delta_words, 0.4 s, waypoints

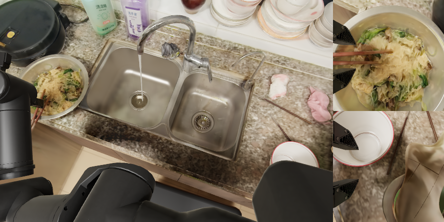R 479 694 37, -7 96 26, 70 24 -67, 55. L -479 707 309, -1 96 26, 100 0 3, 45. Camera 800, 0 93 37, 100 0 0

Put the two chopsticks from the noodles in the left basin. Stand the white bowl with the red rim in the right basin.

R down 6 away 2 tipaway 0 close 1 L right 2 down 10 away 3 tipaway 0 close 1
